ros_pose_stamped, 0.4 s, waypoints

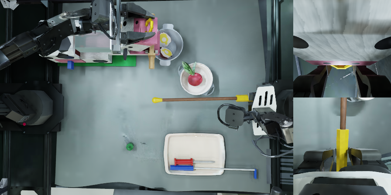R 31 -297 115, 37 5 -93, 92 6 38, 21. L 224 22 269, -1 -100 -9, 100 -1 -1, 39. Camera 9 3 859, 3 5 -100, 0 -100 -5
right_pose: {position: {x: 0.0306, y: -0.2972, z: 0.1154}, orientation: {x: 0.668, y: 0.718, z: 0.148, w: 0.123}}
right_gripper: {position: 0.0214}
left_pose: {position: {x: 0.2239, y: 0.0220, z: 0.2694}, orientation: {x: 0.522, y: 0.523, z: -0.482, w: 0.470}}
left_gripper: {position: 0.0394}

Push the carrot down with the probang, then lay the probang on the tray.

right_pose: {position: {x: -0.0262, y: -0.2687, z: 0.1131}, orientation: {x: 0.683, y: 0.720, z: 0.102, w: 0.061}}
right_gripper: {position: 0.0000}
left_pose: {position: {x: 0.2239, y: 0.0222, z: 0.2696}, orientation: {x: 0.521, y: 0.523, z: -0.482, w: 0.471}}
left_gripper: {position: 0.0331}
